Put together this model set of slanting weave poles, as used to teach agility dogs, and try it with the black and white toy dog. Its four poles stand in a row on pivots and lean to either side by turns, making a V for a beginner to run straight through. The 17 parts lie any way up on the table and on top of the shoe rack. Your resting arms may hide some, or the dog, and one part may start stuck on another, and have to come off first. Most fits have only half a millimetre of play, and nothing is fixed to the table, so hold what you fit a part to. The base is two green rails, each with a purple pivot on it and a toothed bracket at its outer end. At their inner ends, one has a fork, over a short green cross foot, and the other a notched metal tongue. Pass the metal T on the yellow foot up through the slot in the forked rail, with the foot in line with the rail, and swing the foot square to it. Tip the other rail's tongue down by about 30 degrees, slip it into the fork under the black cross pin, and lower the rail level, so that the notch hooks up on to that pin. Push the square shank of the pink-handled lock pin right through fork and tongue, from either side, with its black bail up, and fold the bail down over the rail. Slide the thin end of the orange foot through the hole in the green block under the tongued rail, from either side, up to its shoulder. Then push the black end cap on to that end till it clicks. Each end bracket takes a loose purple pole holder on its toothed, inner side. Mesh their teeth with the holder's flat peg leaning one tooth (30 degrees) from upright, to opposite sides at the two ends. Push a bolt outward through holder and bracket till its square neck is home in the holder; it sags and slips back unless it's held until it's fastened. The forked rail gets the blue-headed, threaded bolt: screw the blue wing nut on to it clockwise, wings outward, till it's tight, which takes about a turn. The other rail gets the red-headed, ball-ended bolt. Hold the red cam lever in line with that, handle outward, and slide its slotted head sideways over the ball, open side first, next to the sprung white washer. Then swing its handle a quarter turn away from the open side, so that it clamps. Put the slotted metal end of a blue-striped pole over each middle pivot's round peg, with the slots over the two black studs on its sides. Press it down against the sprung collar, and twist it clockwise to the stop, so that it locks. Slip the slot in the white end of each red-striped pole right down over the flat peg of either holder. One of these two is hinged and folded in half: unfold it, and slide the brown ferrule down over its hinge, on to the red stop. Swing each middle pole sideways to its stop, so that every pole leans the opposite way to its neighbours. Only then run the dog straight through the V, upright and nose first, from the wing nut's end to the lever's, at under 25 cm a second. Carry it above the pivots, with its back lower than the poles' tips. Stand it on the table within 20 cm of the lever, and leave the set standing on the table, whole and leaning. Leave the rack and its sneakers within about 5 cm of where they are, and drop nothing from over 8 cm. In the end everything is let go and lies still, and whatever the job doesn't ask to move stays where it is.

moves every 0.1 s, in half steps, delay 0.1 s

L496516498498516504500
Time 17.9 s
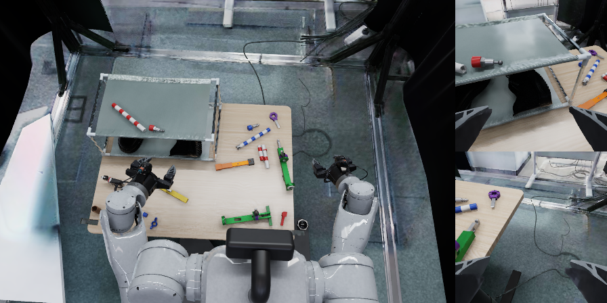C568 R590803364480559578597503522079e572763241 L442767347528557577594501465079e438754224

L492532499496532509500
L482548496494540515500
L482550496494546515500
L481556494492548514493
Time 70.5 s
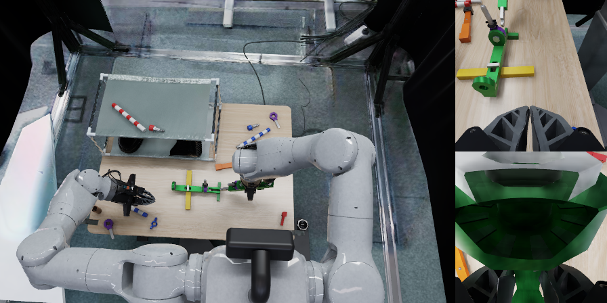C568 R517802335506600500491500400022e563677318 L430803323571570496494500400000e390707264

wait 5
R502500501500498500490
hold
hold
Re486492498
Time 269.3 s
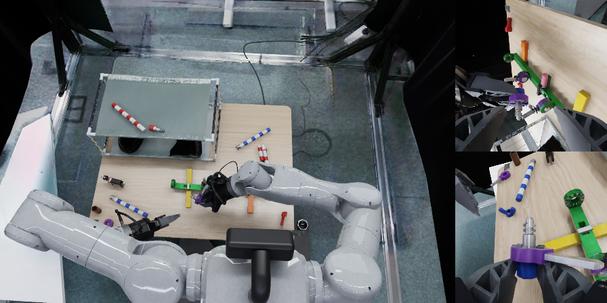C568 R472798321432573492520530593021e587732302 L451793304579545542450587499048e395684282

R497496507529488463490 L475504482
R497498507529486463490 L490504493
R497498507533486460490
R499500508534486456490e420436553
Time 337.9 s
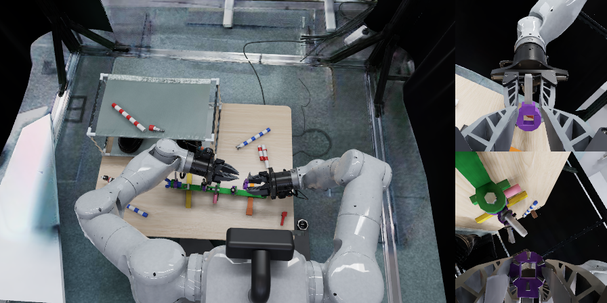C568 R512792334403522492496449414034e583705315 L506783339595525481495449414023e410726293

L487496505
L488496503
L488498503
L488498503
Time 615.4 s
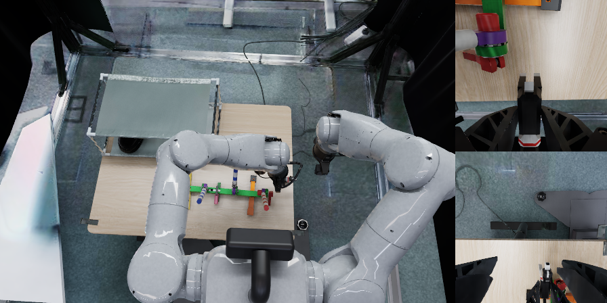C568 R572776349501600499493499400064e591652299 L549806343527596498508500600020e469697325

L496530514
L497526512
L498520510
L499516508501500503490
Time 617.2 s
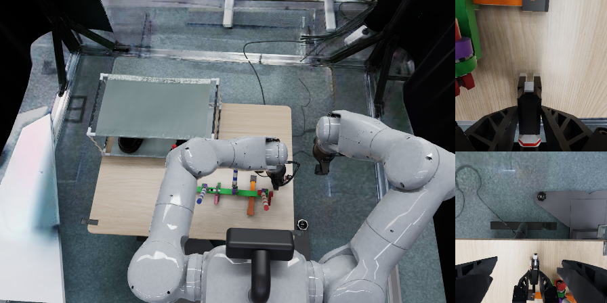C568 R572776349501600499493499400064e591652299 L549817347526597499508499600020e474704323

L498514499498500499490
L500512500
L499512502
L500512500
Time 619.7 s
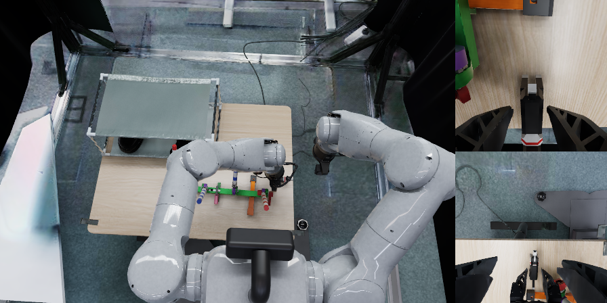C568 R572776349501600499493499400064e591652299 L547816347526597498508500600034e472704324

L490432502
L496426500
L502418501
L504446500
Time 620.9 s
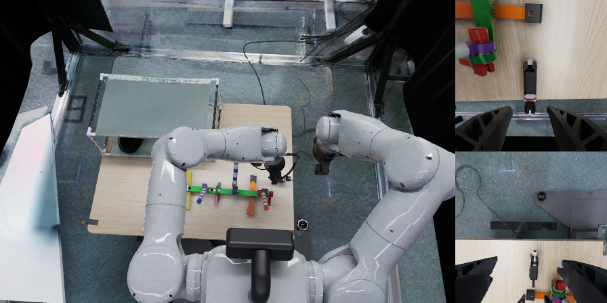C568 R572776349501600499493499400064e591652299 L546799347526596498508500600034e466692325

hold
hold
hold
hold
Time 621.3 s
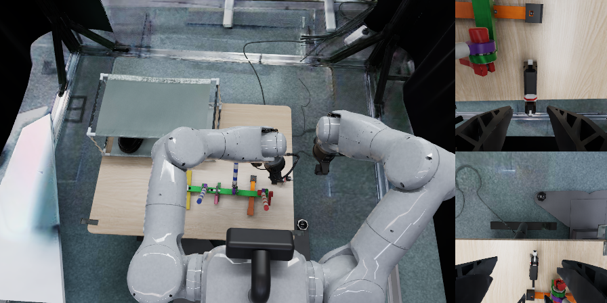C568 R572776349501600499493499400064e591652299 L546799347526596498508500600034e466692325

hold
hold
hold
hold
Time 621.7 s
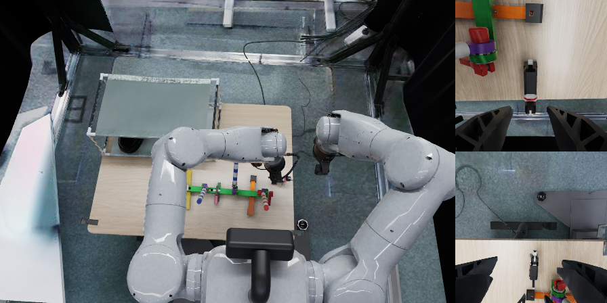C568 R572776349501600499493499400064e591652299 L546799347526596498508500600034e466692325

done
